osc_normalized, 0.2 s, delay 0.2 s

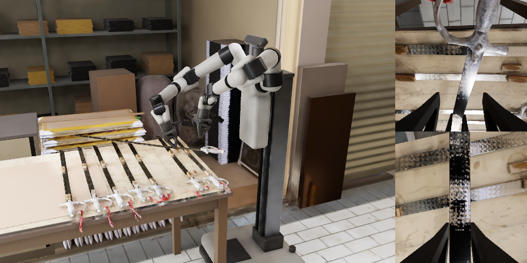R 418 4 103, -34 8 -94, 20 98 2, 23. L 293 12 146, 19 0 -98, 1 100 0, 46. Camera 934 1689 819, -33 -88 -34, -94 35 0

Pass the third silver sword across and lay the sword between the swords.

[0.001, -0.028, 0.016, -0.019, -0.012, 0.075, 0.99, 0.002, -0.007, -0.043, 0.000, 0.000, 0.000, -0.01]
